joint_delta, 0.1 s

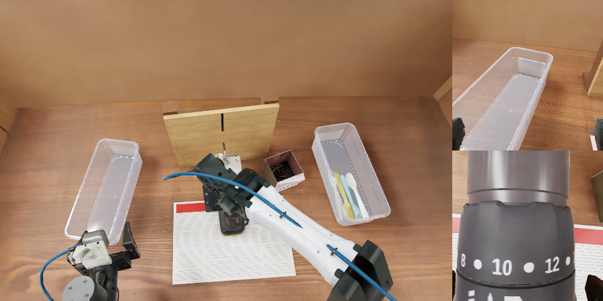R joints 45 105 93 -61 14 37, 320 5 171, 36 1 -93, 10 -100 2, 91. L joints 22 10 15 -20 12 2, 224 304 208, 95 17 -25, 19 -98 3, 94. Camera 45 21 933, 47 -1 -88, -3 -100 -1

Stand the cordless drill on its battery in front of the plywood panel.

R499495497502496506504 L500500500500500500501
